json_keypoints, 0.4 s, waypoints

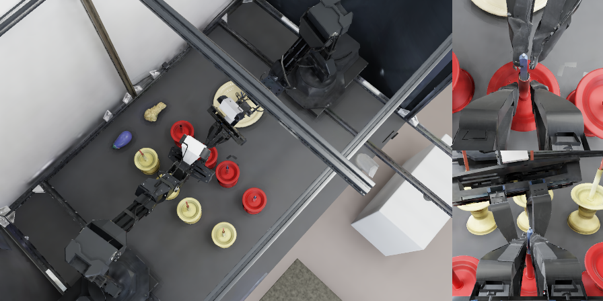R 77 -22 152, 9 94 -32, 100 -9 0, 3. L 77 -5 105, 12 -74 -67, -99 -16 0, 10. Camera -250 230 1462, 20 -20 -96, -72 -69 0
{"right": {"points": [66.6, -135.0, 191.0, 65.7, -20.7, 152.5, 88.8, -22.9, 152.4]}, "left": {"points": [62.8, 83.5, 185.0, 62.0, -7.1, 104.9, 91.9, -2.2, 104.8]}}

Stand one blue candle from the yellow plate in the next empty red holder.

{"right": {"points": [66.5, -135.1, 182.5, 67.3, -20.9, 144.5, 87.2, -22.8, 144.5]}, "left": {"points": [63.0, 83.8, 184.7, 67.9, -5.9, 104.5, 87.6, -2.6, 104.6]}}
